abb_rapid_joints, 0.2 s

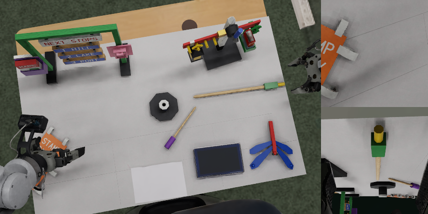R joints -13 -39 -19 -42 91 55 41, 430 -401 59, 0 47 -88, -100 2 1, 76. L joints 3 -15 35 -110 -10 7 -13, 345 275 101, 37 -38 -85, -25 -92 30, 120. Camera 225 27 1186, 17 -3 -99, -17 -98 0
T_ROB_R: MoveAbsJ [-12.9,-39.3,-19.0,-42.0,91.5,55.1,41.1], vmax, fine, tool0;
T_ROB_R: g_MoveTo 76.3;
T_ROB_L: MoveAbsJ [3.4,-15.5,35.0,-109.8,-9.6,7.4,-13.1], vmax, fine, tool0;
T_ROB_L: g_MoveTo 120.1;

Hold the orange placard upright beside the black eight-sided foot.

T_ROB_R: MoveAbsJ [-13.0,-39.1,-19.1,-42.3,92.1,55.1,40.9], vmax, fine, tool0;
T_ROB_R: g_MoveTo 75.6;
T_ROB_L: MoveAbsJ [0.3,-19.2,35.2,-106.6,-5.6,6.0,-22.2], vmax, fine, tool0;
T_ROB_L: g_MoveTo 120.4;
